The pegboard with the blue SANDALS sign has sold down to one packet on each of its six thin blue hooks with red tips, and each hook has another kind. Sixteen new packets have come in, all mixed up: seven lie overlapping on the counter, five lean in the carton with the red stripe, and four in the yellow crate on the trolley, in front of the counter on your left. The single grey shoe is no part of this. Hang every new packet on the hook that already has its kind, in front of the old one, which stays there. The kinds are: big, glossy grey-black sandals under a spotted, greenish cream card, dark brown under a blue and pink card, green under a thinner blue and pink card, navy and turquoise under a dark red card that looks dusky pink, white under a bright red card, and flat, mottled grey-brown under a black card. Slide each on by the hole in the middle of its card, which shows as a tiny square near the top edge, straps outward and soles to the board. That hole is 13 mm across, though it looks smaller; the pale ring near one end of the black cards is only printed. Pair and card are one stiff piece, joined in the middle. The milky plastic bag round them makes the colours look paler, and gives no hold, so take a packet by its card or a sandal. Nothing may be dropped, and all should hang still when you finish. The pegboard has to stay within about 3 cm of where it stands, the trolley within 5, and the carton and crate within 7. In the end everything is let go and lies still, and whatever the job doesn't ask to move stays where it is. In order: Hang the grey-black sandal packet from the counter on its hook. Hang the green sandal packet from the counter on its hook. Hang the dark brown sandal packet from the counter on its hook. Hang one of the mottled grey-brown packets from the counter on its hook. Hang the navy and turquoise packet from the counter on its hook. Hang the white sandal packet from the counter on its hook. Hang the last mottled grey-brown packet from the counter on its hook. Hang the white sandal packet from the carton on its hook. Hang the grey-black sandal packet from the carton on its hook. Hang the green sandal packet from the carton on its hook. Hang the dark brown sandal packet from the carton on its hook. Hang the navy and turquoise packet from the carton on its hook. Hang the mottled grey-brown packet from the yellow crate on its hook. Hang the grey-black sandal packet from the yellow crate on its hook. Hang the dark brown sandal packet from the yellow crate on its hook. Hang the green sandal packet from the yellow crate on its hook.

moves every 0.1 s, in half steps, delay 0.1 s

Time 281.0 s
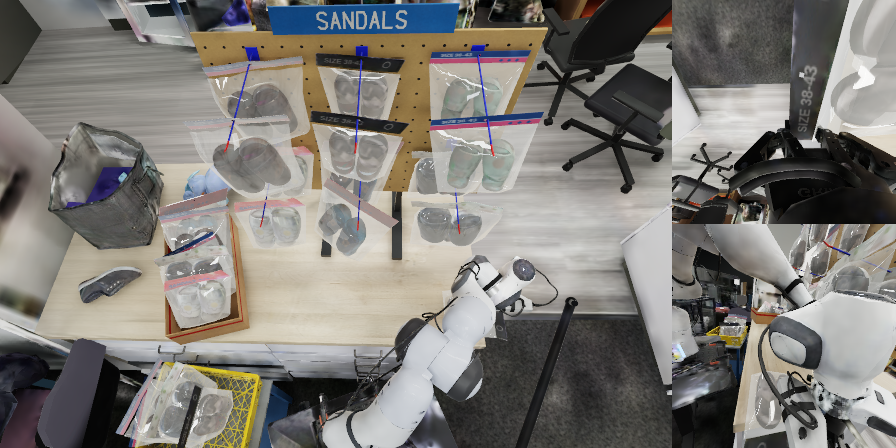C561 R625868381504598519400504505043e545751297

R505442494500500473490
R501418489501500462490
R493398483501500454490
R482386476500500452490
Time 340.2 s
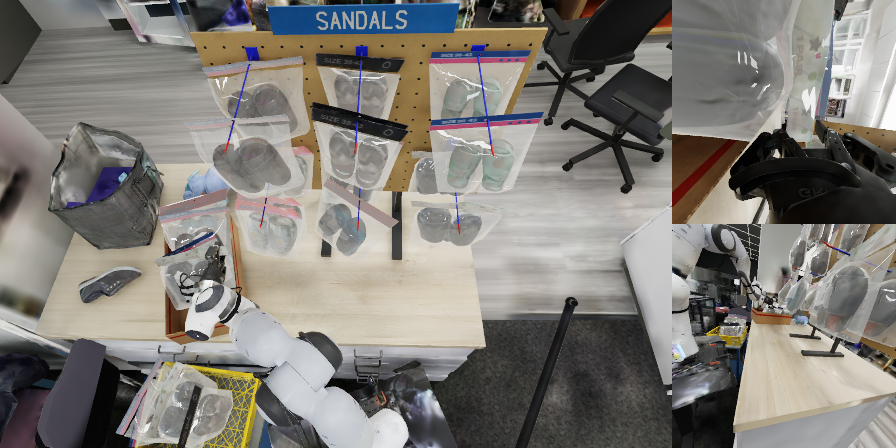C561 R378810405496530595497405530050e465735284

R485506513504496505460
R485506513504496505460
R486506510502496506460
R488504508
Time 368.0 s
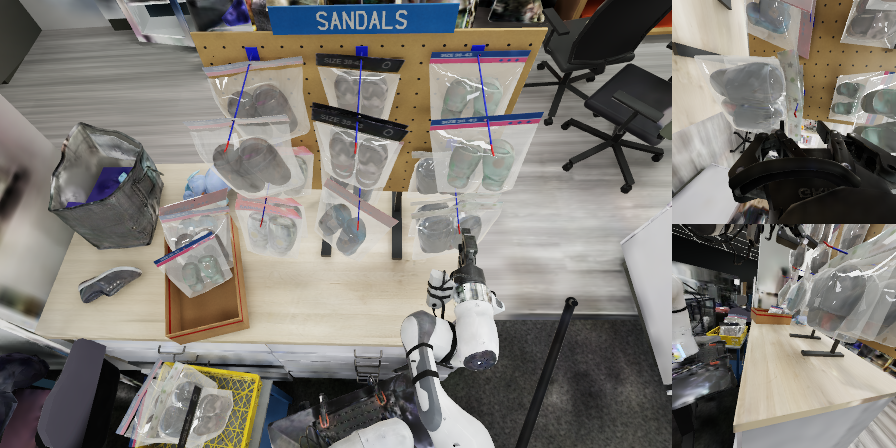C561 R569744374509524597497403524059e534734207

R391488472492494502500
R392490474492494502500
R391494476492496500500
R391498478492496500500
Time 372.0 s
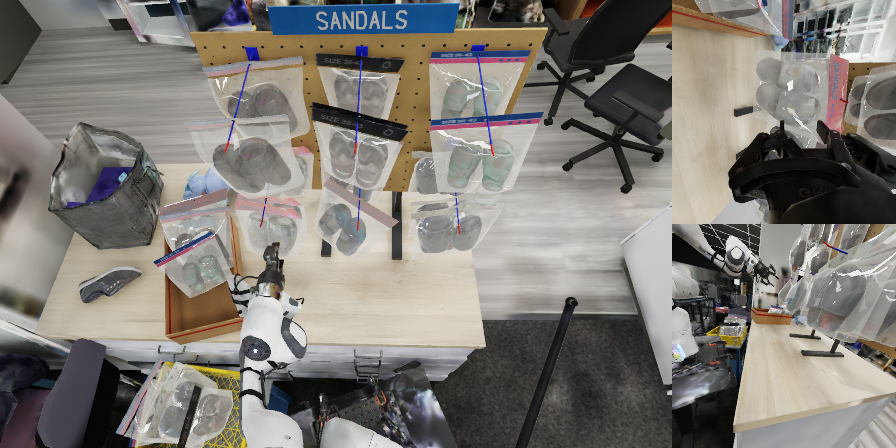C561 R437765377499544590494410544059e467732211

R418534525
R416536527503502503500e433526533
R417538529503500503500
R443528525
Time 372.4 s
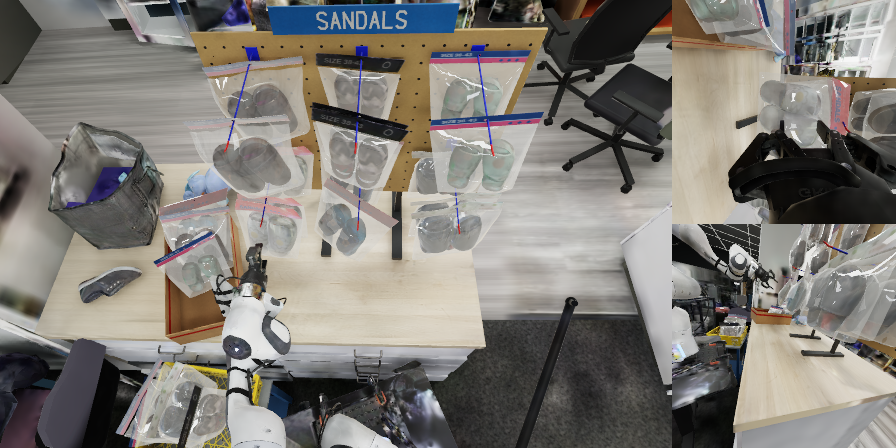C561 R425769379498544590495410544059e461734214

R445530527
R442534530503500503500
R431542533
R446536529
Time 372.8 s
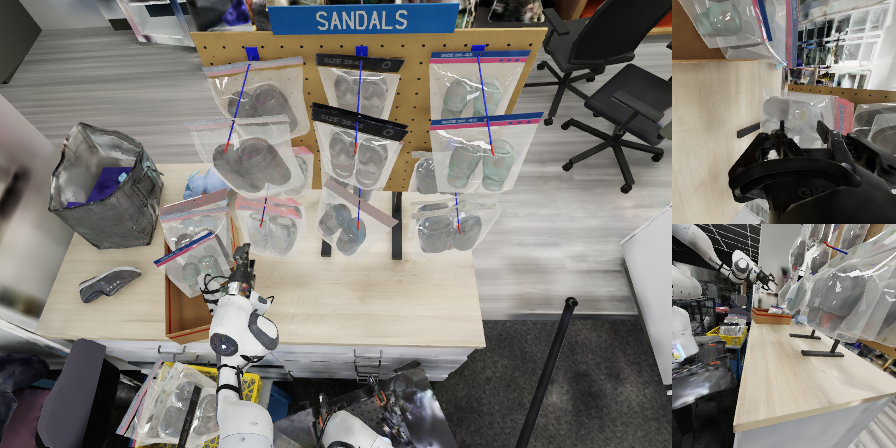C561 R415772381496544590494410544059e456736218

R445542533501500502500
R444544536501498502500
R435554540499496502500
R452544533
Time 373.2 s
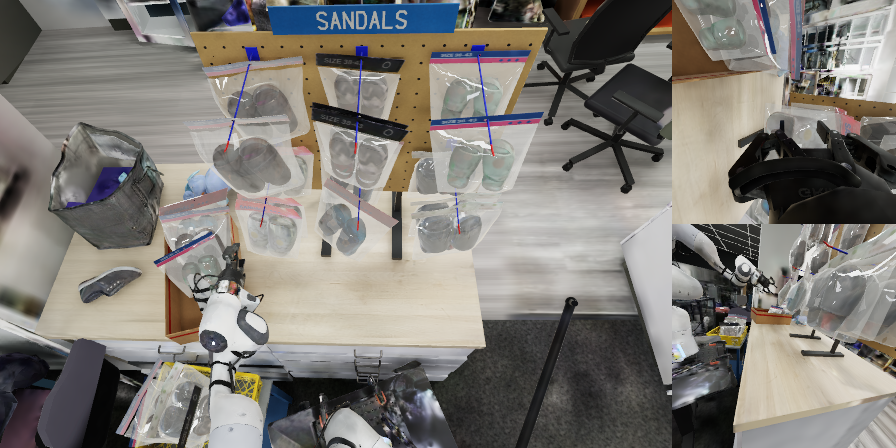C561 R405778384494545589493411545059e451738223

R451550538499498502500
R448554541497496503500
R440562543497494503500
R437570548495494504500
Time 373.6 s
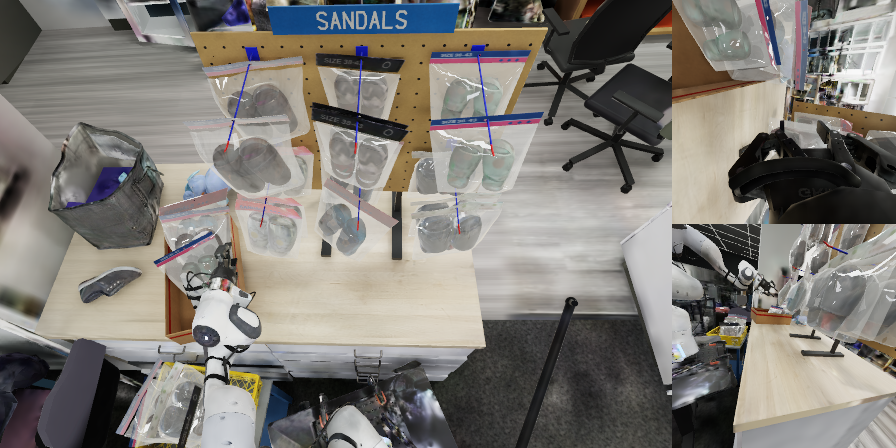C561 R397783388492546588492412546059e446739229

R438574550495492506500
R442572549495492506500
R442576549493492506500
R445574548493492504500
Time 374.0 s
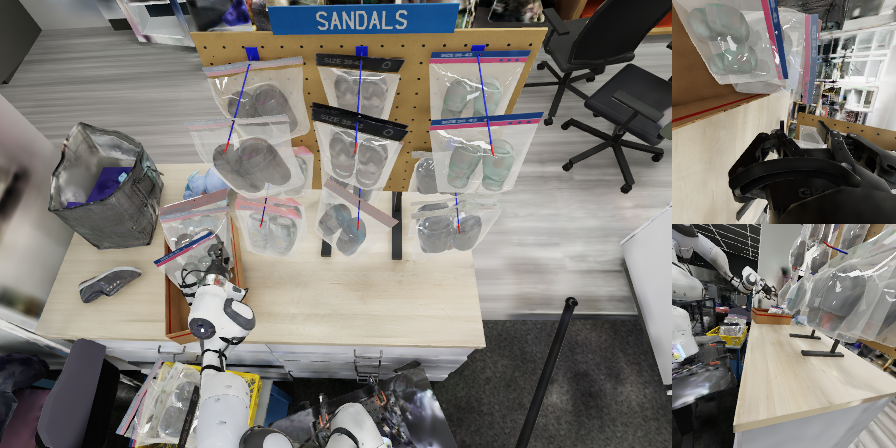C561 R388792393488549587490413548059e442742238

R451570544493494504500
R465554536495496504500
R471548530495496504500
R475546526497496503500
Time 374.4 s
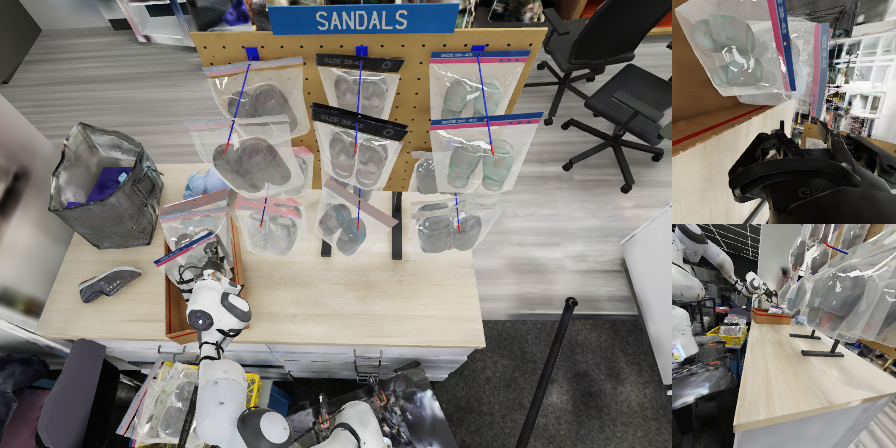C561 R380800398485551584490414550059e440744247

R478546525497496503500
R482546524
R486542523498496501500
R491538519
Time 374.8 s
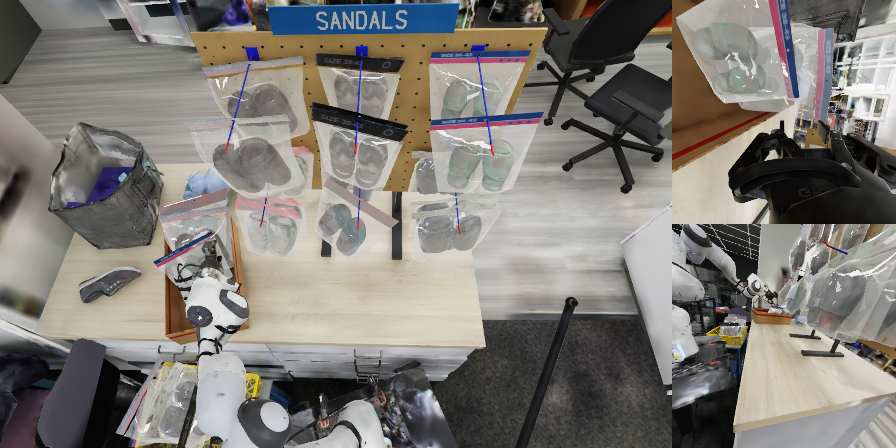C561 R377804400483553583490415552059e439745251

R491536519
R493536519500496500500
R493536519
R495536518
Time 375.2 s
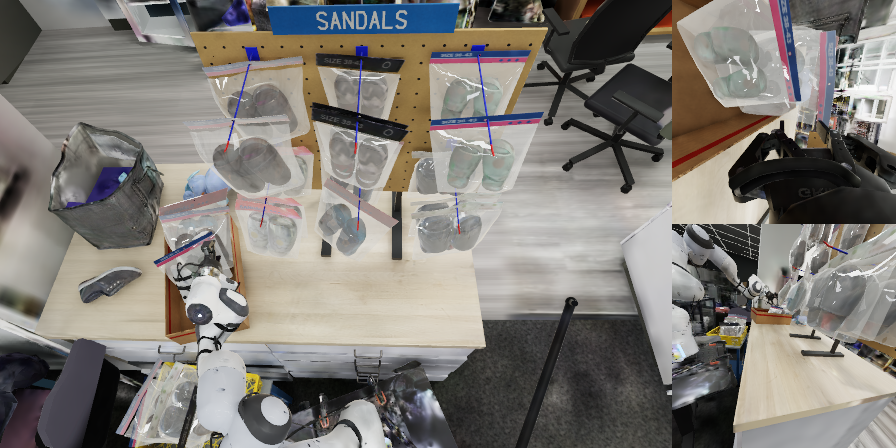C561 R375806401481554582491416553059e439745254

R499532517
R500528515
R502528512
R503528511
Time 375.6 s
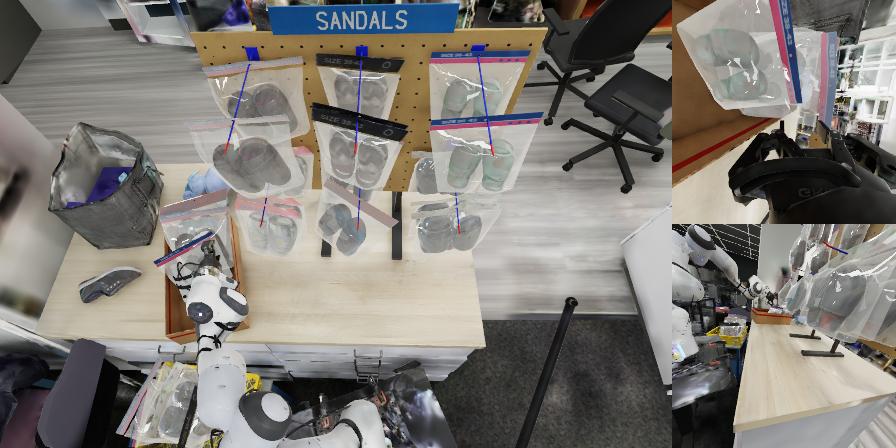C561 R374806402480554582491416553059e438746255

R503528511
R504524513
R503516510
R502506506
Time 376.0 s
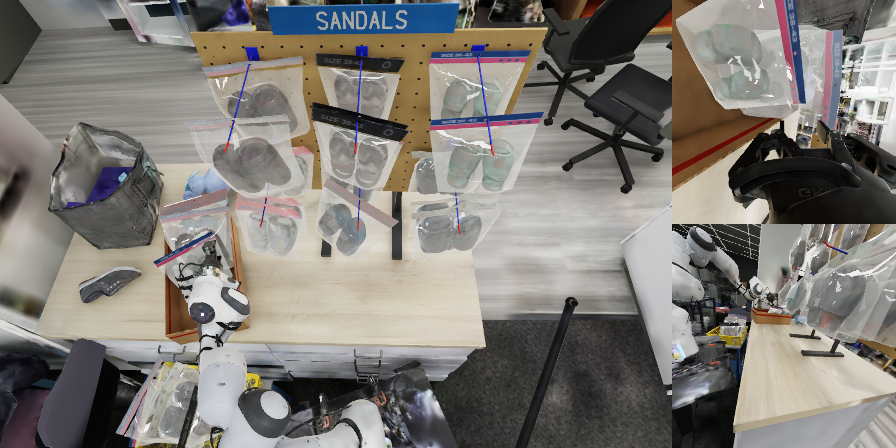C561 R374809403481554582490416553059e438747256

hold
R497496497
R497496497
R499498498
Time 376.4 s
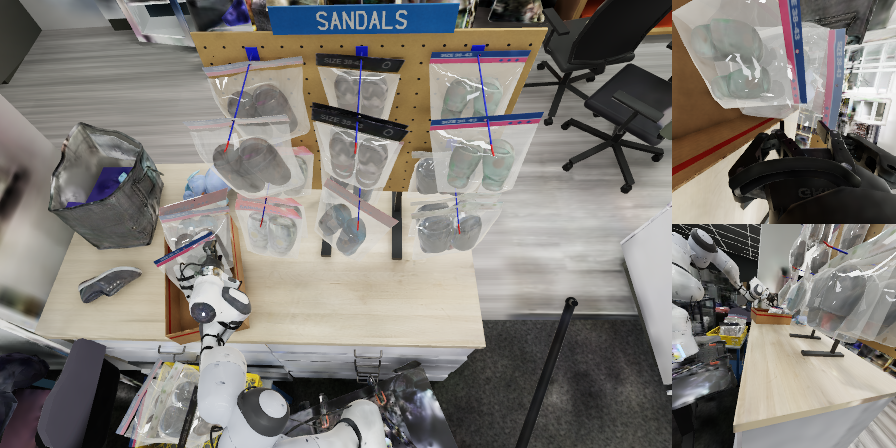C561 R374810404481553583489415552059e437748257

hold
R503500497
R503500497
R503500497
R503500497
R503500497
R496496495493498498500
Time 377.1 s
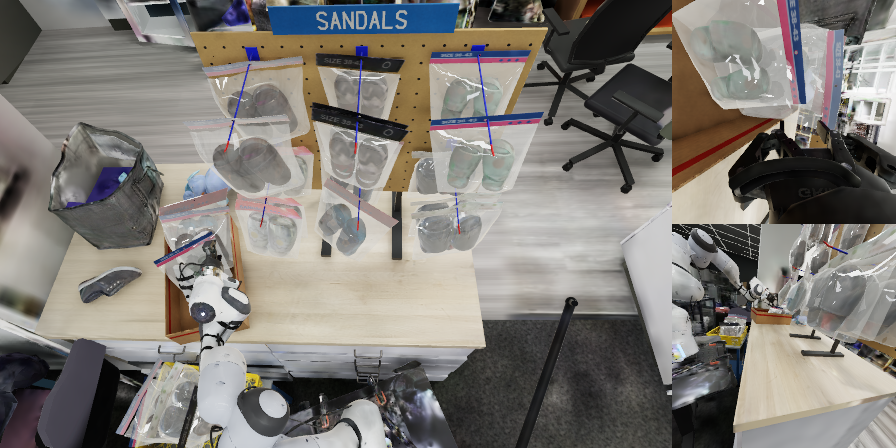C561 R374810404480553583489415552059e437748257

R490492495491496497500
R476478490484492494500
R463464488477488492500
R457452484470480492500
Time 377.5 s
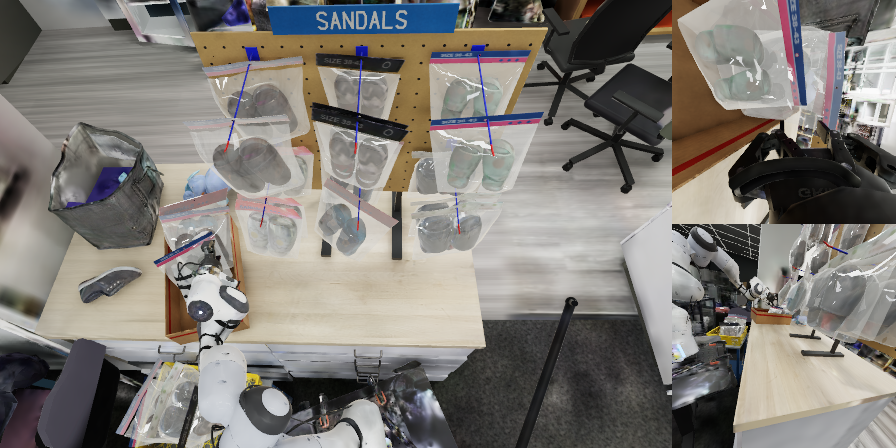C561 R372809403481556581488417555059e439746258

R457444482467474493500
R468454484470470498500
R480466487475468501500
R492496494487468504500
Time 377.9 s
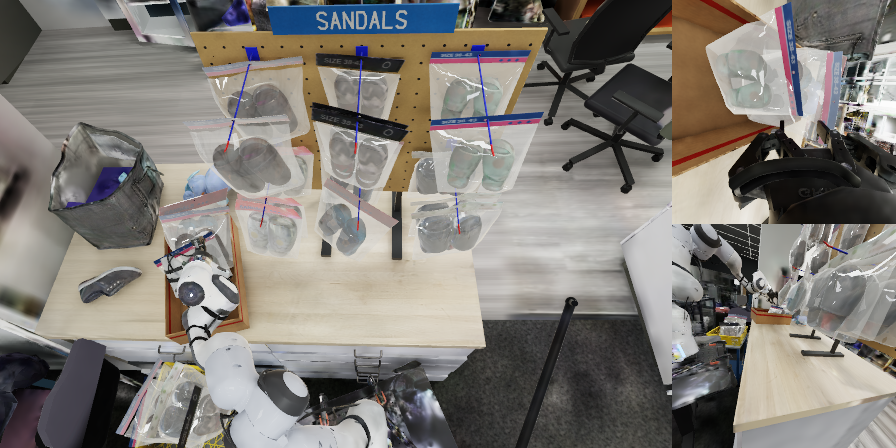C561 R367803402474567570481426564059e448739265

R498522501496470507500
R497542511511476509500
R498556520521480508500
R495560525529486506500
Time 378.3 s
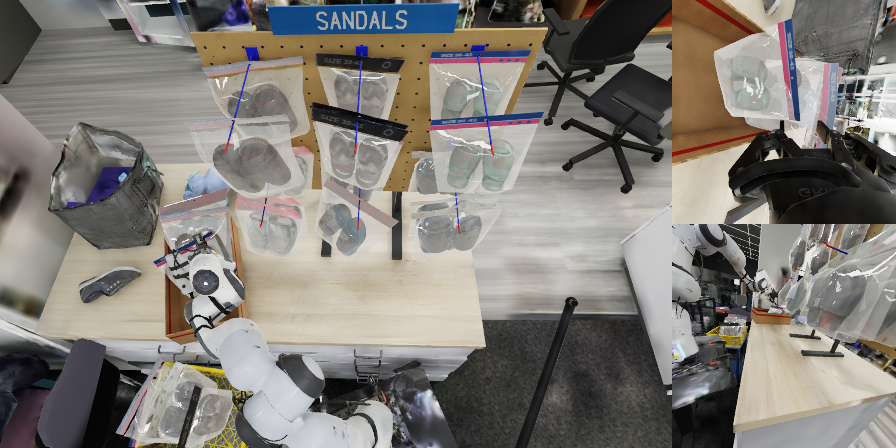C561 R366803403463566566476425562060e454736272

R492556528531490505500
R488548531530492503500
R490534524521494502500
R492528523519496501500
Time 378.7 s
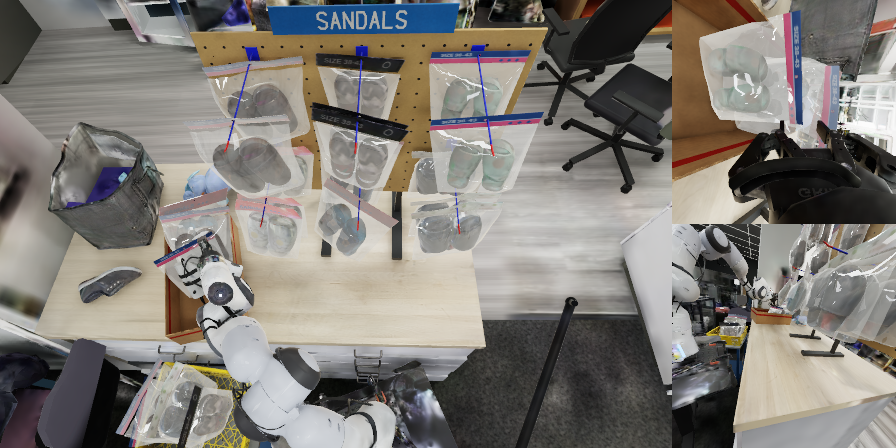C561 R366810406457555572476417550060e452740276

R492518523516498499500
R492514523518498499500
R491514526518500499500
R493514525518500499500
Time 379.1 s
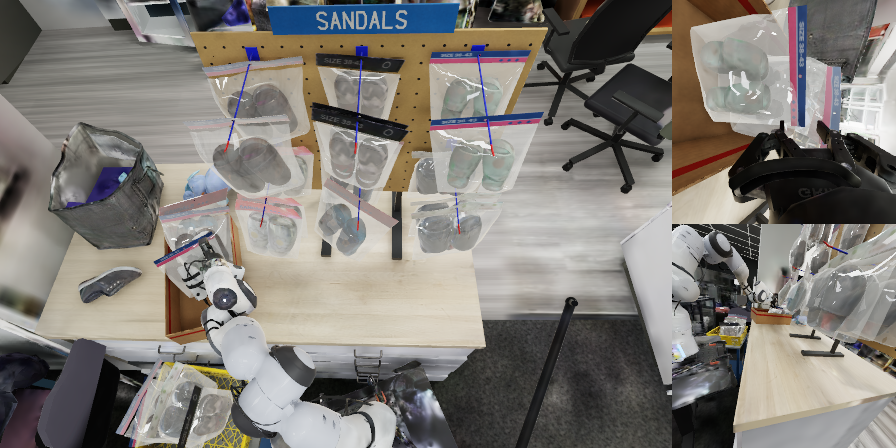C561 R365813408456550574476413544060e449744278

R493514527518500499500
R493514527518500499500
R494510523516500497500
R496506520512502498500
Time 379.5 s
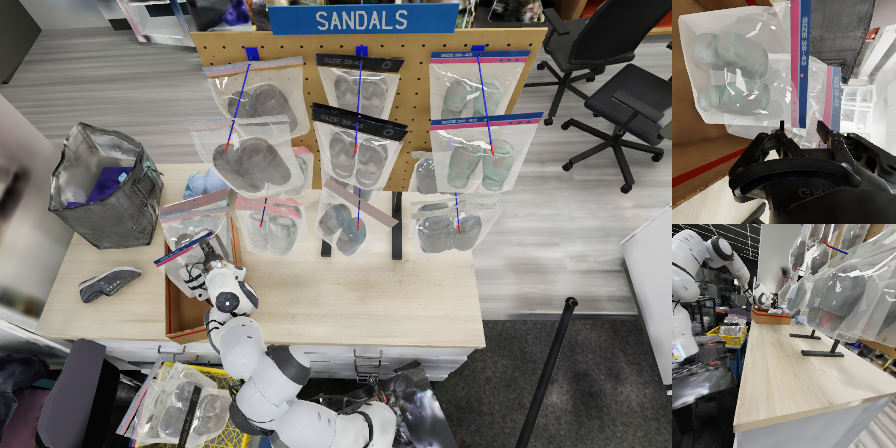C561 R364815410455545577477411538060e446747280

R496502516510502497500
R498500513508502498500
R499498511508502498500
R498500509508502498500
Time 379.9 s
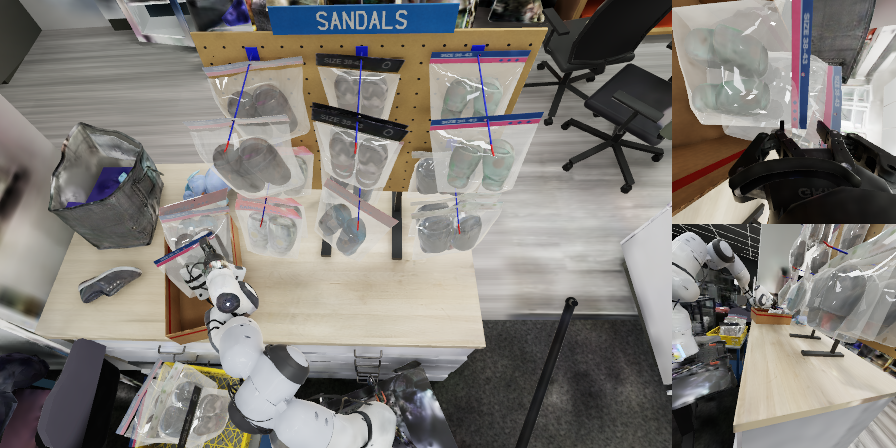C561 R364815411455544578477410537060e444749280

R498502507505500496500
R497504505
R499502504
R503498503
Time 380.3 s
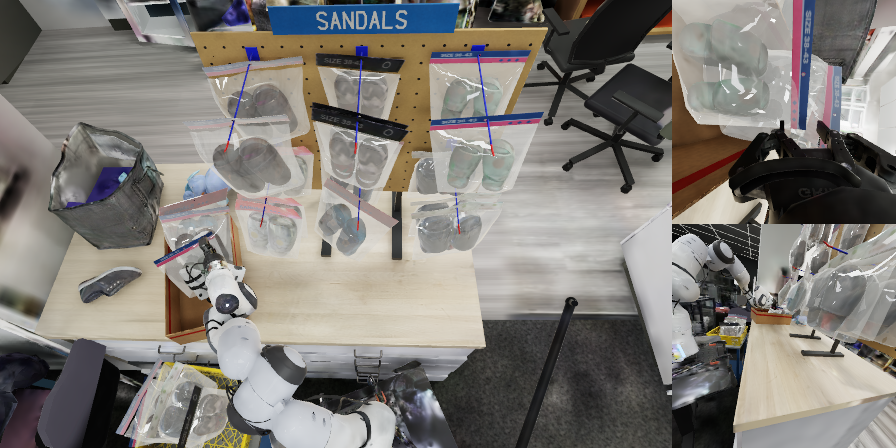C561 R363816412456543579476410535060e443751280

R502498501
hold
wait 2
R495504506496500499495
R492508515493500498495
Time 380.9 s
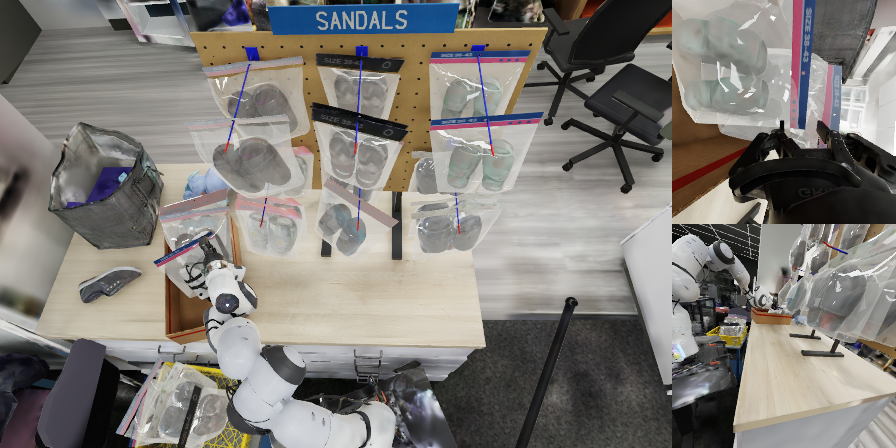C561 R363815412456542579475409535059e443751280

R484516530490500495500
R479522540488498493500
R475524541488498495500
R474524539491496497500
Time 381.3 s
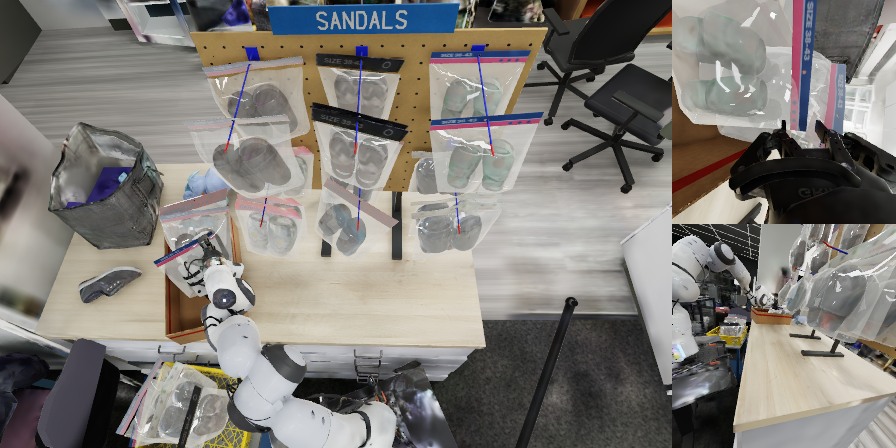C561 R362816415457546578474411538055e443752282

R477522536495498497500
R480522529
R480520525
R482518522
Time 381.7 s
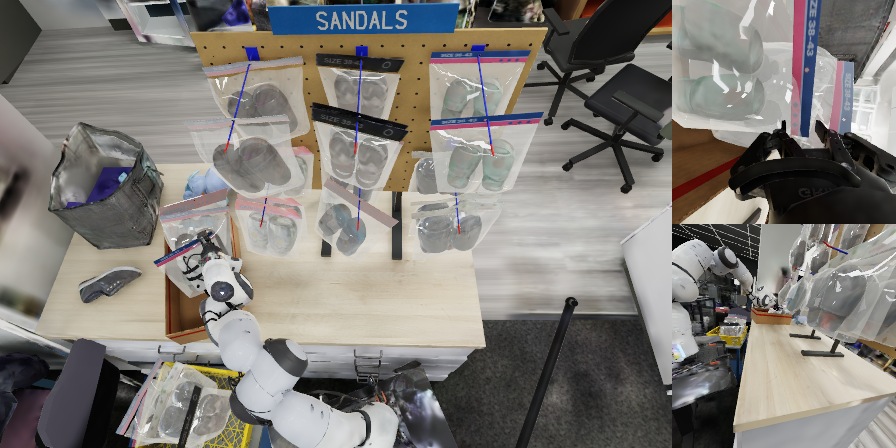C561 R360819419458548577473412539055e443756285

R484516522
R484516524
R487514520
R490514516496498499460
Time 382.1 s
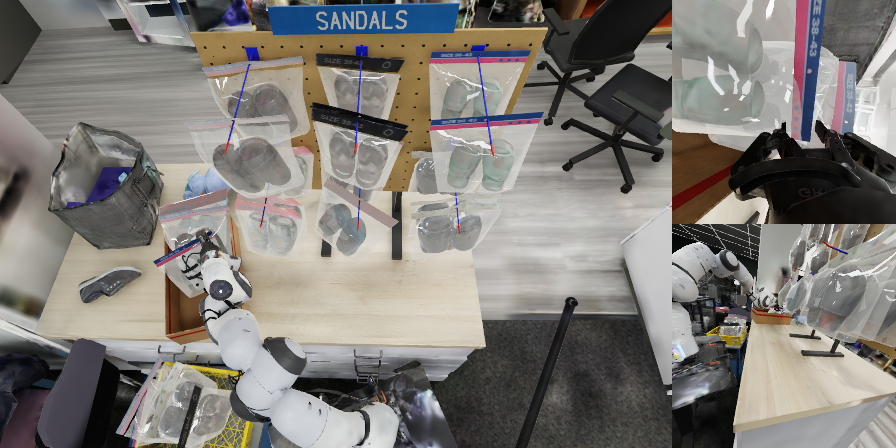C561 R358820421458547577472412539055e442758287

R493514512496498499460
R493514512496498499460
R495514510496498499460
R495514510496500499465
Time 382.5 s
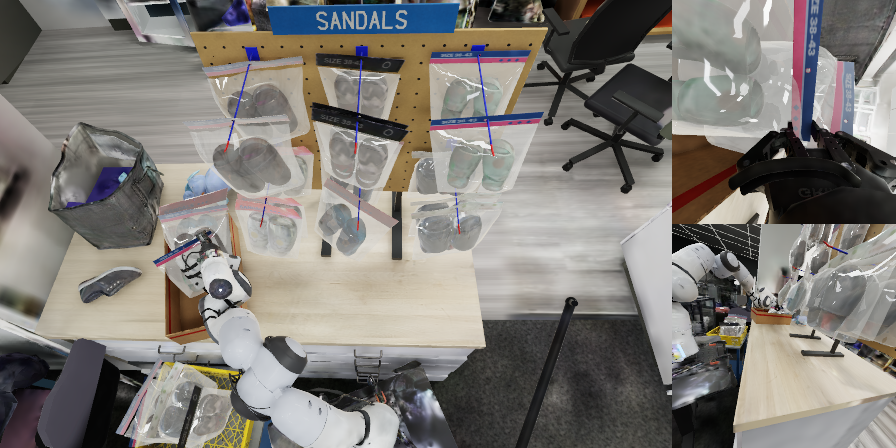C561 R358820422457547577473412539035e442759288

R497512509496500499465
R498512507496500501465
R500510506
R500510506
